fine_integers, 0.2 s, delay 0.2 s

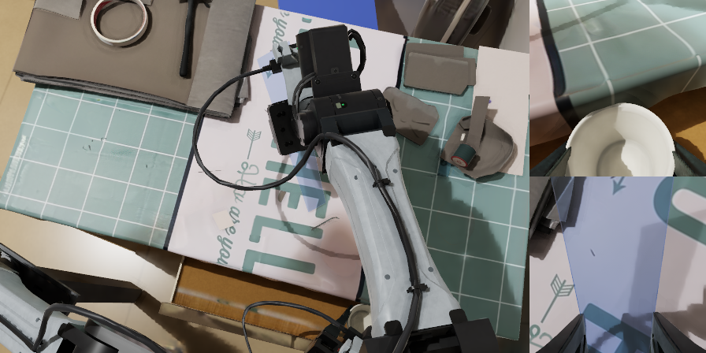R 404 74 59, 18 35 -92, 76 -64 -9, 42. L 215 -158 -27, 89 -4 -46, -4 -100 -1, 52. Camera 163 -23 767, 20 12 -97, 52 -85 0
40422,7426,5856,-26006,-11869,-4554,4180,21509,-15823,-2669,26682,-626,16218,5197

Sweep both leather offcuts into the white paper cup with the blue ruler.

38917,4767,4882,-25966,-11937,-5047,3042,21923,-15834,-2394,26672,-522,16232,4988
